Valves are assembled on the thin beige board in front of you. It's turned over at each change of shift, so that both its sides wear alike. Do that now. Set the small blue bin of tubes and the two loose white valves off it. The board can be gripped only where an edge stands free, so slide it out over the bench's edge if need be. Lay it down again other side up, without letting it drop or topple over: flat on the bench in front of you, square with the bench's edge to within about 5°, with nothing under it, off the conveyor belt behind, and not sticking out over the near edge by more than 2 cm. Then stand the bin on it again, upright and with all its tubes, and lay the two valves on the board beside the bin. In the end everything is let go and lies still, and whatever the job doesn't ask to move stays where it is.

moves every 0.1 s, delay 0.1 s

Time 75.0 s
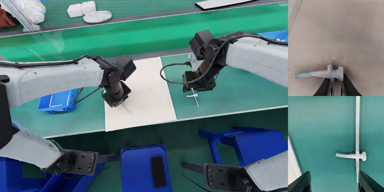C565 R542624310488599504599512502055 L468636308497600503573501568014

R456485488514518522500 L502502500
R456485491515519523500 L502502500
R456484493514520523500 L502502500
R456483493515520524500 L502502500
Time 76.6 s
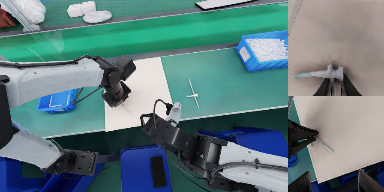C565 R495621281447559560557578475055 L468636308496600503573501568014

R469472496515526530500 L502502500
R469471496515526530500 L502502500
R467469495515526532500 L502502500
R465467494515525533500 L502502500
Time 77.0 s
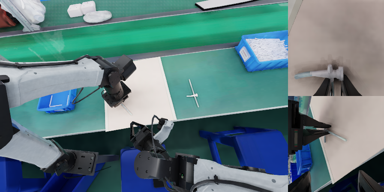C565 R485621275449542575540589478055 L468636308496600503573501568014

R469478493514524533500 L502502500
R475490494512523531500 L502502500
R486505499509519525500 L502502500
R494510502505514519500 L502502500
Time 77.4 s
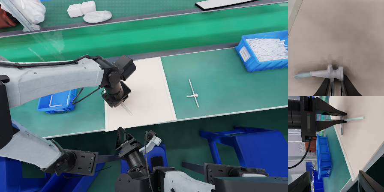C565 R474624271455522586519597485055 L468636308496600503573501568014

R499509504503510515500 L502502500
R498507503502507513500 L502502500
R497502502502506511500 L502502500
R498503501501505510500 L502502500
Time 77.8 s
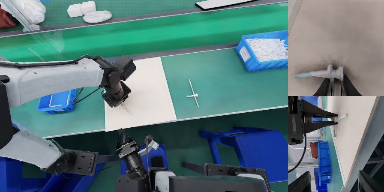C565 R474631272458517589512598486055 L468636308496600503573501568014

R499502501501504508500 L502502500
R499504501501504507500 L502502500
R500504501501503506500 L502502500
R500504501501503506500 L502502500
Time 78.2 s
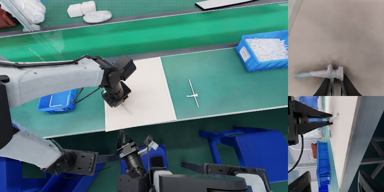C565 R474633272458516589510599486055 L468636308496600503573501568014

R500503501501503506500 L502502500
R500503501501503505500 L502502500
R499502502501503505500 L502502500
R499499502501503505500 L502502500
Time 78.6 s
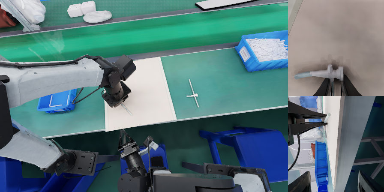C565 R474636272458516589508599486055 L468636308496600503573501568014

R499498501501503504500 L502502500
R500497501501503504500 L502502500
R500497501501503504500 L502502500
R501497502501503503500 L502502500
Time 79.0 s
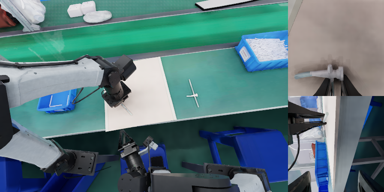C565 R474636272458515589507599486055 L468636308496600503573501568014

R501497502501503503500 L502502500
R501497502501503503500 L502502500
R501497501501503503500 L502502500
R501497501501503503500 L502502500
R501497501501503503500 L502502500
R501497501501503503500 L502502500
R501497502501503503500 L502502500
R501498501501503503500 L502502500
R501499501500502502500 L502502500
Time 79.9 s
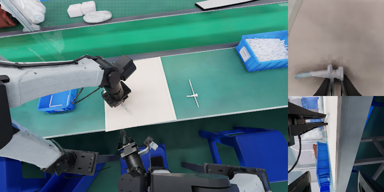C565 R474636273459514590505599487055 L468636308496600503573501568014

L502502500
L502502500
L501502500
R499499509 L501487500
R497499518 L500472500
R496499521 L490463499499507500490
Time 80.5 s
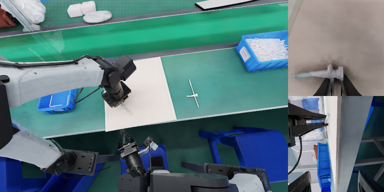C565 R474635274460514591504599487055 L468635307496600502573502568014

R495501522 L480455499500514499490
R494502513 L480463497501514499490
R494502505501497499500 L470474497500518499490
R496500505 L464485495500522500490
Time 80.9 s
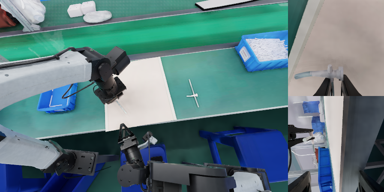C565 R473636278461514591504599486055 L463626308497600504579500561014

R497499505 L467491494499520500490
R497499505 L465492493499523500490
R497499505 L465492495500526499490
R497499505 L470493496500522498490
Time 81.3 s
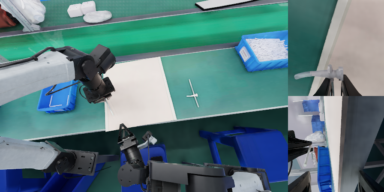C565 R473636278460514591504599487055 L451625307496600503589502546014

R497499505 L469494496501524498490
R497499505 L469495496501526497490
R497499505 L476495496501521497490
R498499505 L480501499502520497490
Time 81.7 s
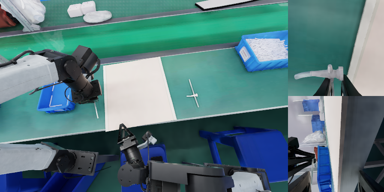C565 R473636278460514591504599487055 L439626305496600502595503531014

R499498505 L486507500502519497490
R499498505 L488509500502516497490
R500498505 L492509504503511497490
R500498505 L499508507504508497490
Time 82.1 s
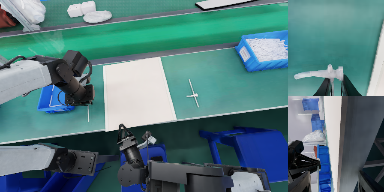C565 R472636278459514590505599487055 L434629303497600500598503518014

R500498505 L502509507504505497490
R500498505 L502509506503503497490
R500498505 L502508505503502497490
R500498505 L502507505502502497490
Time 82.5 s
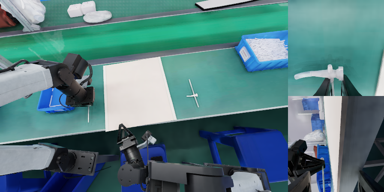C565 R472636278459514590505599487055 L434633304497600502599503515014

R500498505 L502506505502502497490
R500498505 L502507505502502497490
R500498505 L502506504502502497490
R500498505 L502504504502501497490
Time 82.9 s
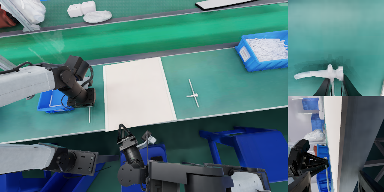C565 R472636278459514590505599487055 L434636304497600502599502514014

R500498505 L502501505502501497490
R500498505 L502499504502501497490
R500498505 L502499503501501497490
R501498505 L502499502501501497490
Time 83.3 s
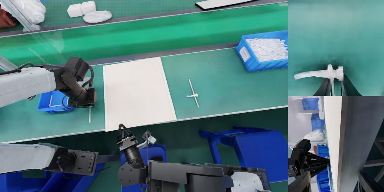C565 R472636278459514590505599487055 L434636304497600503599502514014

R500498505 L502498502
R500498505 L502498502
R501498505 L502498502
R500498505 L502498502
R500498505 L502498502
R500498505 L502498502
R500498505 L502498502
R501498505 L501498502
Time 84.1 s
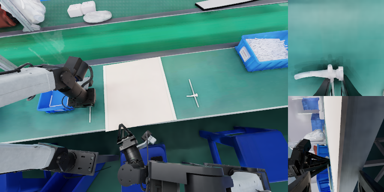C565 R472636278459514590505599487055 L434636304499600503599501514014

R500498505 L501498502
R501498505 L500498502
R500498505 L500499501
R500498505 L500499501
R500498505 L500499501
R501498505
R500498505
R500498505
R500498505
R501498505
R501498505
R500498505
R501498505
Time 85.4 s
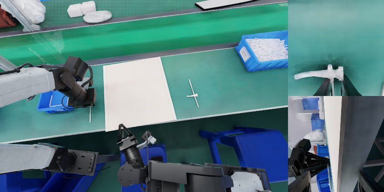C565 R472636278459514590505599487055 L435636304500600504599500513014

R500498505
R501498505
R500493505500501501460 L500499500500500501532
R500488504500501501460 L500497500500500500532
R501481505500502501464 L500482500500500500524
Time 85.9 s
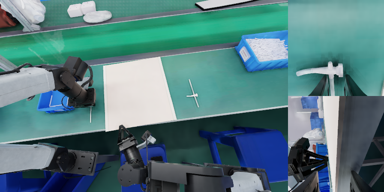C565 R472637277457515589507599487016 L435636304500600504599500513044

R500500500500500500500 L500500500
R500500500500500500511 L500500500
R501504499500500499513 L500504500
R502505497500499498510 L500503499
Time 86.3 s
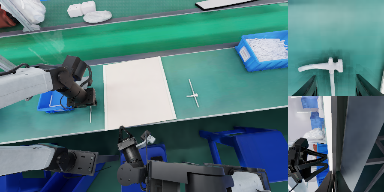C565 R471635279458513590502599487015 L434634304500600504599499513044

R503510496500498495500 L500503499
R503510496500498494500 L500503499
R503510496499498494500 L500503499
R503510496499498494500 L500503499
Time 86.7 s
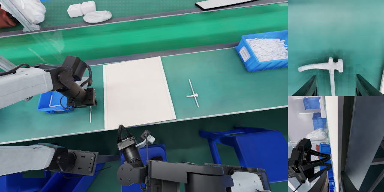C565 R471635279458512590502599487015 L434634304500600504599499513044

R503510496499498494500 L500503499
R503510496499498494485 L500488499
R503510496499499494485 L500473499498500501500
R503508496499499496500 L501464501
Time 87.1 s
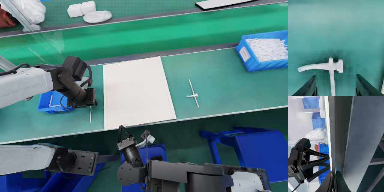C565 R471635279458513590503599487004 L434634304500600503599500513044

R503508496499499496500 L497455503500500499500
R503508496499499496500 L493452500
R503508496499499496500 L489451497498500498500
R503507491499499496498 L478458498497501497500
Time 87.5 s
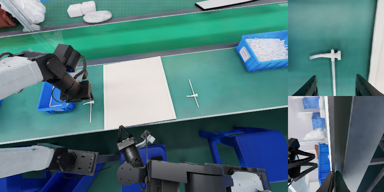C565 R471635279458513590503599487004 L433621307500600505599499515044

R504507487499499496498 L469467499497502497500
R505506484500499496498 L463473500497503497500
R506506485500499496498 L476481498497505497500
R506505483500499496498 L476485502498506497500
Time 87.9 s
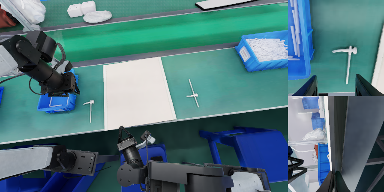C565 R471636277458514590503599487004 L421612309502600504598497519044

R505503482500499496498 L472490504498506496500
R505502480500500496498 L463489508498504496500
R505502482500500496498 L473490506500505497500
R504501487500499496498 L475489507500506497500
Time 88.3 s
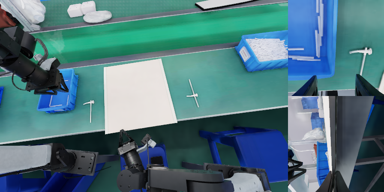C565 R472637274458514590504599486004 L412611310505600502598495519044

R503499491501499497498 L473489507500506496500
R503498493501499497498 L465488511500505495500
R503498493501499497498 L473490508500504497500
R503498493501499497498 L475490506500505496500
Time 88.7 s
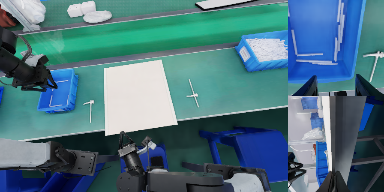C565 R472637273458514590504599486004 L399609313507600502598492519044

R503498493501499496498 L474490506499505496500
R503498493501499497498 L466489509500504495500
R502498494501499497498 L473491506500503496500
R502498495501499497498 L477496505499504496500
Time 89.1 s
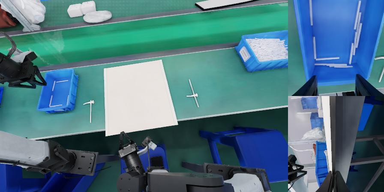C565 R472637273458514590504599486004 L390608316510600501598490518044

R502498495501499497498 L480499505499505496500
R502498495501499497498 L477501507500504496500
R502498495501499497498 L477502505500503496500
R501498495501499497498 L486499503500503497500
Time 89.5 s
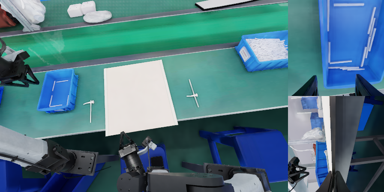C565 R473637272458514590504599486004 L380609318512599500598488517044

R501498496500499497498 L495502503500503497500
R500498497 L500505501501503498500
R500499498 L501507501501502498500
R499499498 L500509501
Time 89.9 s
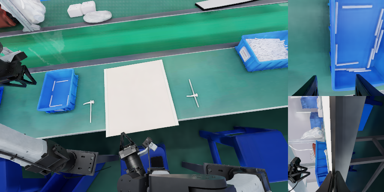C565 R473637272458515590506599486004 L378611318512599500598488515044

R499499498 L499509502
L499510502
L499511502
L500511502
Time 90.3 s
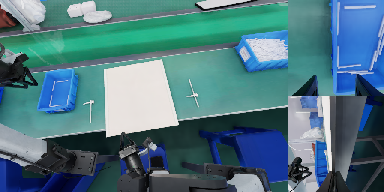C565 R473637272458515590506599486004 L378613318512599500598488515044

L500507502
L500504502
L501502501
L501502501
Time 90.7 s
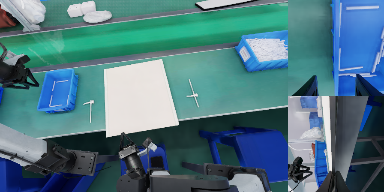C565 R473637272458515590507599487004 L377614318512599500598488515044

L502502501
L502502501
L502502501
L502502500
L502502500
L502502500
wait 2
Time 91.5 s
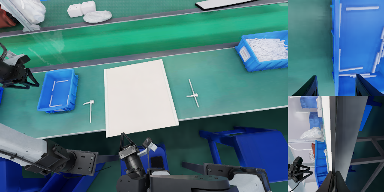C565 R473637271458515590507599486004 L377615319513599501598487514044

hold
hold
hold
hold
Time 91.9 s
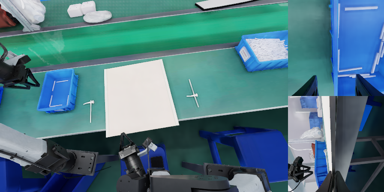C565 R473637271458515590507599486004 L378615319514599501598486514044

hold
R500500500500500500540
R500500500500500500540
R500498501501501501539
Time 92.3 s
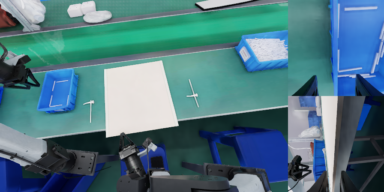C565 R473638271457517589509599486029 L378615319514599501598486514044

R500496504501502503514
R500495505501503504507
R500495505501503504500
R500495505501503504500
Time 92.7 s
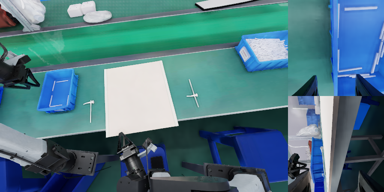C565 R473638270456517588511598486055 L378615319514599501598486514044

R500495505501503504500
R500495505501503504500
R500495505501503504500
R502495509501503504500
R503496513501503503500
R504497514500503502500
R504500512
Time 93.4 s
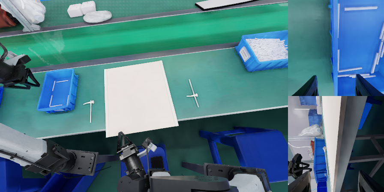C565 R473637272457515589508599487055 L378615319514599501598486514044

R504501510500502500500
R503501509
R503501510500501499500
R504501511
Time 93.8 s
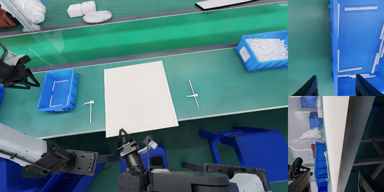C565 R473636274459515590508599487055 L378615319514599501598486514044

R503501508
R502501505
R502501503
R502501503
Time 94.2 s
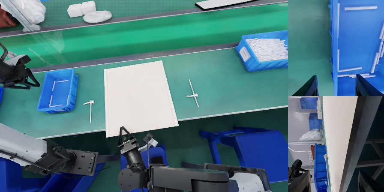C565 R474636275459516590509599487055 L378615319514599501598486514044

R502501503
R502501503
R502501503
R502501503
R502501503
R502501503
R501501501
R501500500
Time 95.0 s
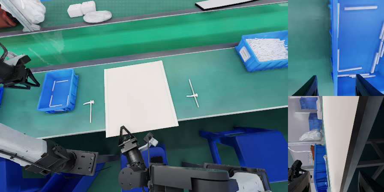C565 R474637276459516590509599487055 L378615319514599501598486514044

hold
hold
hold
hold
R498494500500501501460
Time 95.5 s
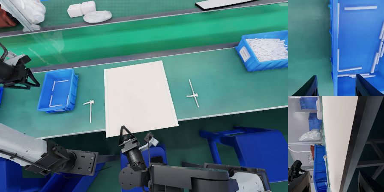C565 R474637276459516590509599487055 L378615319514599501598486514044

R497489500500501502460
R496482499500502503464
R495475499500502504484
R495472500500502505494
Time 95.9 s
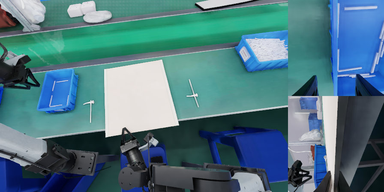C565 R474633276460514590505599487005 L378615319514599501598486514044

R496480500500502501500
R498492500
R498496500
R499497500
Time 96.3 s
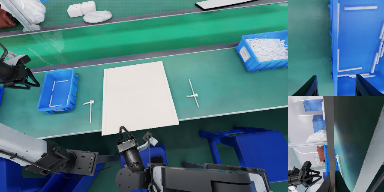C565 R473629277460513591503599487004 L378615319514599501598486514044

R499497500
R499497500
R499497500
R499497500
R499498500
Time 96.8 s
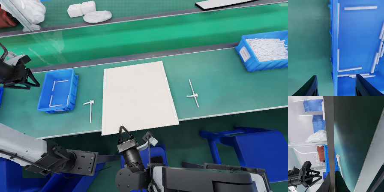C565 R473628277460514591503599486004 L378615319514599501598486514044

hold
hold
hold
hold
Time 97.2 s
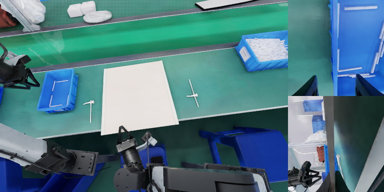C565 R473628277460514591504599486004 L378615319514599501598486514044

R501490500502500493498 L501512505
R502481499504500487498 L502524511500501500500
R503474499506499480498 L503534512
R505472499508499474498 L503536512
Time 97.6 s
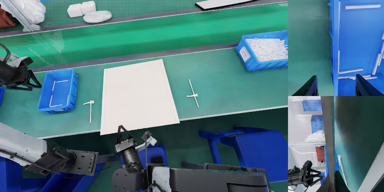C565 R473623277461516591512599488003 L378621319516599498598484514044

R506476499509498471498 L502530511503501502500
R507478500510498471498 L501524512504500503500
R508481501510499471498 L499519512504500503500
R509483501510499471498 L499516511504500503500
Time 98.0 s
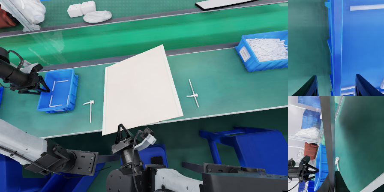C565 R475618276463520591539592495003 L380630319516599497598484513044

R510483502509500472498 L499510510503500502500
R511481503510500473498 L499505508503499502500
R512481504510501473498 L499501508503499502500
R513481505510501473498 L500500507
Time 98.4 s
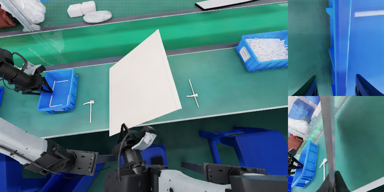C565 R478616276466525591562578502003 L380632320516599498598485513044

R515481505510501473498 L500500506
R516480506510502474498 L500500506
R517479507510502474498 L501500505
R518479507510503475498 L501499505
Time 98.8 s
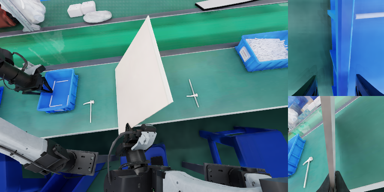C565 R483614276471530591584553509003 L379632320515599499598485513044

R519478507510502475498 L501499505
R520478508510502475498 L501499505
R521479508509502475498 L501499505
R522480508509503475498 L501499505
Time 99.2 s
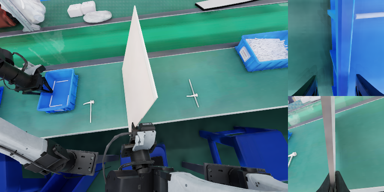C565 R487612277476533591594530514003 L379633320515599499598485513044

R522480509510503475498 L501499505
R523481509510503474498 L501499505
R523482509510502474498 L500499505
R523482508509502475498 L500498504
